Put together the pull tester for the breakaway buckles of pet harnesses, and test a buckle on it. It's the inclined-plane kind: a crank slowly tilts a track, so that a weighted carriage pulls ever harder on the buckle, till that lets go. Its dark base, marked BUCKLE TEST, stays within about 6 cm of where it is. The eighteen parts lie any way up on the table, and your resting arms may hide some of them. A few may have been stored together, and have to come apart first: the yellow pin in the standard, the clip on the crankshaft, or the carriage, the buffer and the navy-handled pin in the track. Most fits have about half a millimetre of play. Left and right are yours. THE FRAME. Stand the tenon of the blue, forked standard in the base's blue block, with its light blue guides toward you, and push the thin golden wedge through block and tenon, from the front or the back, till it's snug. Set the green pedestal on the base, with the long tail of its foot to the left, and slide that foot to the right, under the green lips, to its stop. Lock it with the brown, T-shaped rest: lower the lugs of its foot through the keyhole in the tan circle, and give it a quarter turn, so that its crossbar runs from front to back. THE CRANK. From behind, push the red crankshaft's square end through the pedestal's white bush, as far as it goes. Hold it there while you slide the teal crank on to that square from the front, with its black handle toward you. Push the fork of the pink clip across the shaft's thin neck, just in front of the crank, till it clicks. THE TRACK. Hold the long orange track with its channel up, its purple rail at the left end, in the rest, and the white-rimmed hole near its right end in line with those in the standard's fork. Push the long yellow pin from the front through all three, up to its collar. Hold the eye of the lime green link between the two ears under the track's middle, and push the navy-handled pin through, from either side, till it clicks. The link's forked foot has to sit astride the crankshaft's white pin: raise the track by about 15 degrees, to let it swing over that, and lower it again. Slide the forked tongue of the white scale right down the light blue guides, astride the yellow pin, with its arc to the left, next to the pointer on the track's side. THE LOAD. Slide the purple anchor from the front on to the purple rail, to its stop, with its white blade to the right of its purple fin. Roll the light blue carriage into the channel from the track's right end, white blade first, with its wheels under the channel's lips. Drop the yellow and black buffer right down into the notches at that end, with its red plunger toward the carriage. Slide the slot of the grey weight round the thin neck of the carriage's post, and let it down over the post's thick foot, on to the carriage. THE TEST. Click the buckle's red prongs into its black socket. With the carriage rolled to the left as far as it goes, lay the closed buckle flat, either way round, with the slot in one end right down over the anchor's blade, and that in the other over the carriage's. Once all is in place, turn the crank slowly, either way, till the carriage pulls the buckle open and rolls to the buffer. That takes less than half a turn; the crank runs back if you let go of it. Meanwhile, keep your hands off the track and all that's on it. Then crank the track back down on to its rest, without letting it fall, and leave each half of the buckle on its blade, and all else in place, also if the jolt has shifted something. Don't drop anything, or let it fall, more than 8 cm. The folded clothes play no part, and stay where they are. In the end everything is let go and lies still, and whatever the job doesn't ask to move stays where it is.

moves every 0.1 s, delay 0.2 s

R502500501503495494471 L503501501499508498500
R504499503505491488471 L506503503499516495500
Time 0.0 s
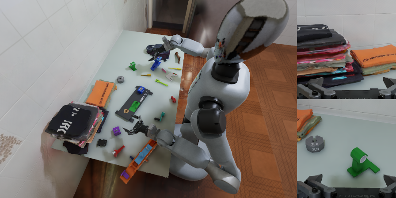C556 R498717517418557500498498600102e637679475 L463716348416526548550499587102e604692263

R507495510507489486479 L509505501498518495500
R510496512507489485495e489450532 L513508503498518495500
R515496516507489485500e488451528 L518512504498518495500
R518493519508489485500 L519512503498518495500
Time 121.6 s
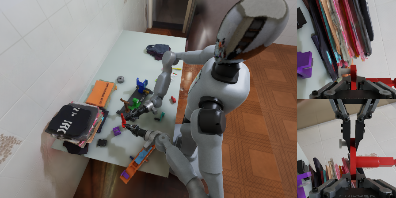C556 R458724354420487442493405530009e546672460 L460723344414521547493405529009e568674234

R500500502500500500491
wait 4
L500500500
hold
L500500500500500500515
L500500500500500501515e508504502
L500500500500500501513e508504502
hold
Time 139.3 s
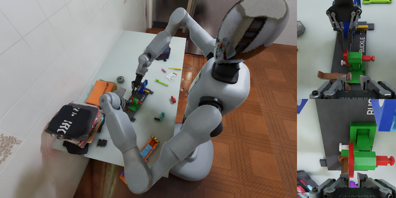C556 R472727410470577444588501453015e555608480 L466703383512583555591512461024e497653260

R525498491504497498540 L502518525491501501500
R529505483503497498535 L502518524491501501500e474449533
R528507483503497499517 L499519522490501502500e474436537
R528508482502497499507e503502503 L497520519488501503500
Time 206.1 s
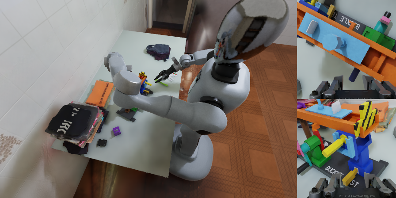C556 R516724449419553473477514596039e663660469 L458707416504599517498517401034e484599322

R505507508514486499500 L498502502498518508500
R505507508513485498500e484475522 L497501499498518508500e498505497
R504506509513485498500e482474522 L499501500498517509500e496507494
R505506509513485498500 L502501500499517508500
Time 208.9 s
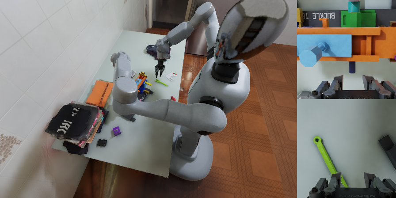C556 R525738473492596473417479448039e600609496 L457709416489598514453507412034e481606319

R498505510506483495500
R498505508505484495500
R498503506504489496500
R499504504503492497500
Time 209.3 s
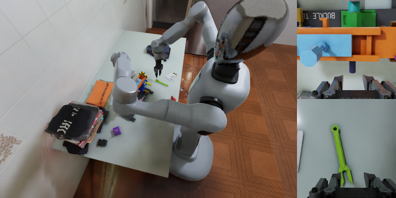C556 R525740477505598481432490428039e589607494 L457708416489598514453507412034e481606319

R499505505503492497500
R499506504502492497500
R498506504502492497500 Le498506497
R499505503502495498500 Le498506497
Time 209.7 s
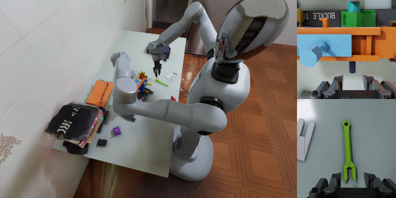C556 R525742479512598487442496419039e582607492 L457708416489598514453507412034e481607319

R499502500
Re495496498
Re496497498
hold
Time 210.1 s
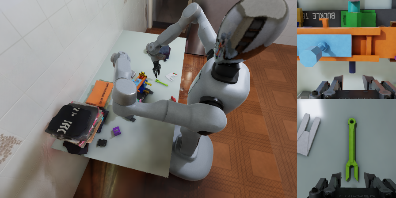C556 R524743480515598490446499416039e578607491 L457709416489598514453507412034e481608319

hold
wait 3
R508509495
R516517490
R523522486 L499508501500500500494
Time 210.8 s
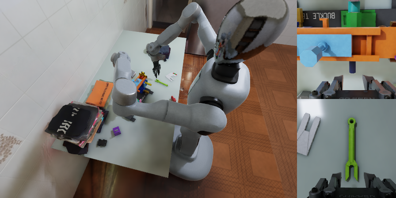C556 R524743480514599490446499416039e578607491 L457708416489598514453507412034e481608319

R522521486 L499516502501500500494
R514513491 L500513502500499499495
R508514495e492502498 L499511501
R503517498e487503497 L497510503
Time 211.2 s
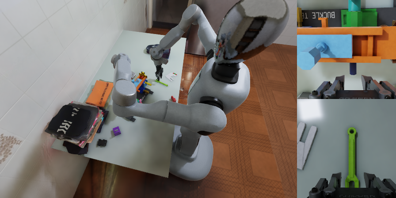C556 R531751476514598490446499416039e579609492 L457712417489598515453508412029e480610319

R506518500 L498512501e498512501
R504512501 L498508501e498510499
R502506501 L499507502
R500503501 L497507502
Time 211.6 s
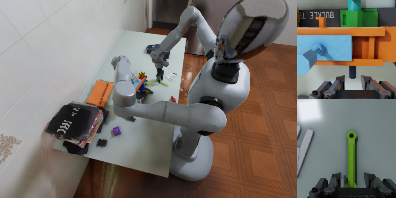C556 R533756474514598490446499416039e576611492 L456716417489598514453507412028e480613320

R499503501e492496496 L498508502
R499502501e490495495 L499508502
R500501502 L499508502
R499502502 L498507502
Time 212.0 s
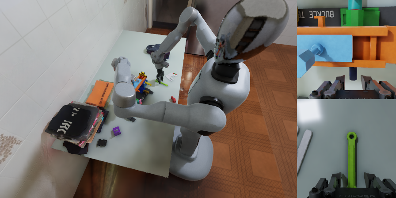C556 R533758474515598490446499416039e574611491 L456719418490598514453508412028e480616321

R500503501 L498506501
R501503501500500500461 L498504501501499501472
R500502501500500500461e495498498 L499502501500500501472
R500501501500500500472e495497497 L500501500500500500482
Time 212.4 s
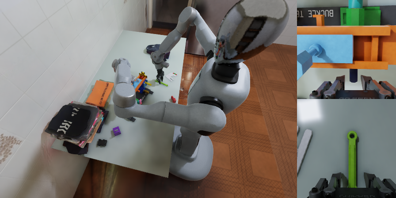C556 R533759474515598490446499416039e573611491 L456721418489598514453508412028e480617321

R500500502500499500488 L500501499500500500487
R500500502500500500488 L500501499500500500487
R499500502500500500488 L500501500500500500487
hold
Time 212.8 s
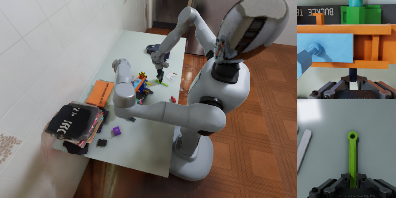C556 R533759474515598489447499415012e572610490 L455721418489598515454508412013e480617321

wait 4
R501497500 L499500501
R501494500 L498500501
R499494499 L498499501
R500494499 L497499502
